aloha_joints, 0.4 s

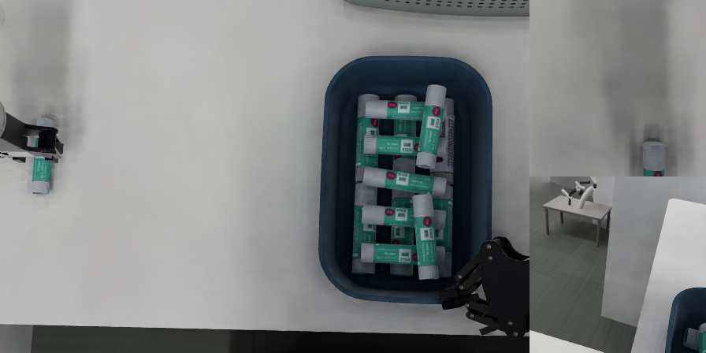R joints 9 98 -115 -68 -81 -74 59, 175 -82 64, -15 81 -57, 95 28 14, 3. L joints -31 -80 123 69 114 72 -199, 322 345 40, 0 0 -100, -2 -100 0, 29. Camera 140 -2 903, 18 12 -98, 2 -99 -12
[-0.535, -1.391, 2.140, 1.207, 1.989, 1.264, -3.474, 0.46, 0.160, 1.714, -2.000, -1.184, -1.413, -1.297, 1.032, 0.04]

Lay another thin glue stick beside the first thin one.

[-0.616, -1.348, 2.126, 1.503, 1.980, 1.458, -3.780, 0.45, 0.160, 1.714, -2.000, -1.184, -1.413, -1.297, 1.032, 0.00]
